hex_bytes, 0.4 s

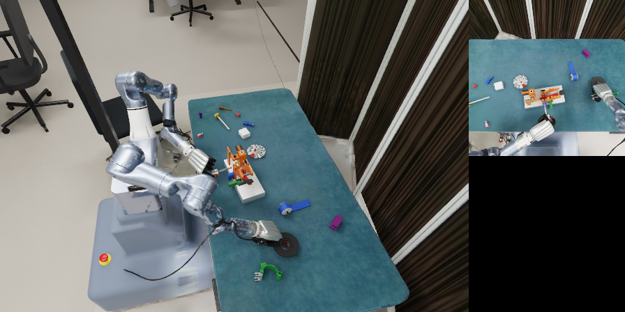R 102 1111 523, -33 91 24, 91 24 35, 40, tips -22 95 111, -39 129 134, -34 77 77, -48 82 64, -65 80 58. L -99 1023 806, 63 78 -4, 34 -33 -88, 30, tips -5 98 116, 12 121 147, 13 82 71, 32 78 72, 49 80 66. Camera 1142, -1 75 67, 100 1 0

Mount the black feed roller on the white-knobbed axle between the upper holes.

AC57A45508958B959DFFF800800800800800800800800800800800800800800800800800800800800800FFF800800800800800800800800800800800800800800800
